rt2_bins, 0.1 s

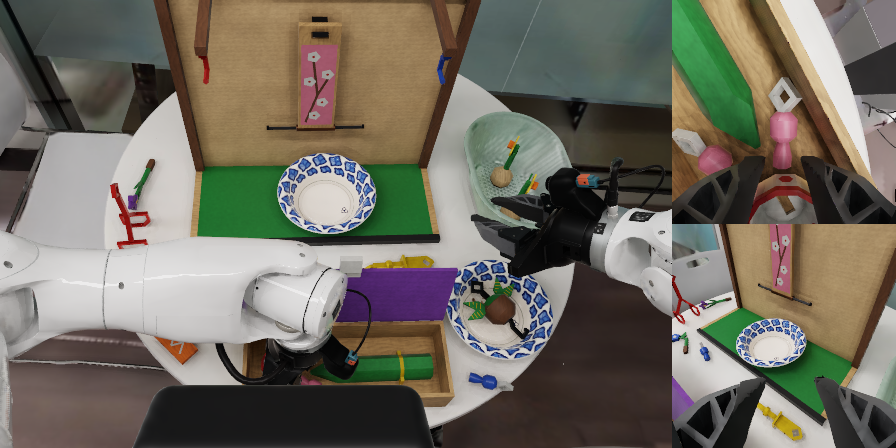R 396 -265 251, 69 55 -47, 62 -78 1, 32. L 248 -18 37, -9 -11 -99, -88 48 3, 23. Camera 3 -3 847, 53 -8 -84, -6 -100 6

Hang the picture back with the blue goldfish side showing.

0 135 136 130 129 125 122 119 129 129 137 128 128 128 170
